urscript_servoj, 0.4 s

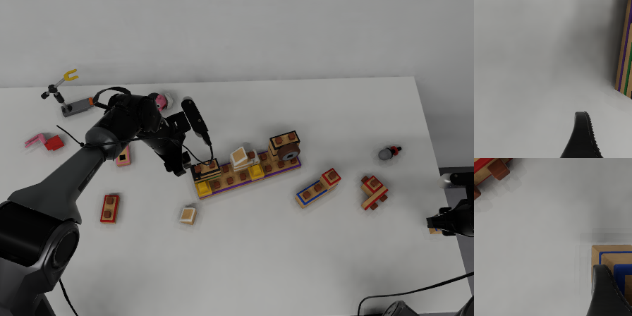R joints -46 78 -39 16 45 -56, 204 -447 84, 27 0 -96, 1 -100 1, 31. L joints -20 112 -86 -12 58 52, 378 98 96, 9 -24 -97, -93 -36 0, 50. Camera 5 1 853, 43 -3 -90, -6 -100 1
servoj([-0.8079, 1.3700, -0.6818, 0.2831, 0.7769, -0.9822]) # right
rq_move(176) # right
servoj([-0.3525, 1.9537, -1.5082, -0.2149, 1.0159, 0.9003]) # left
rq_move(127) # left

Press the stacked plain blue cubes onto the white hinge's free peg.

servoj([-0.5176, 1.2807, -0.7736, 0.1639, 0.9646, -0.6676]) # right
rq_move(205) # right
servoj([-0.1784, 1.8904, -1.4005, -0.2479, 0.9851, 1.0042]) # left
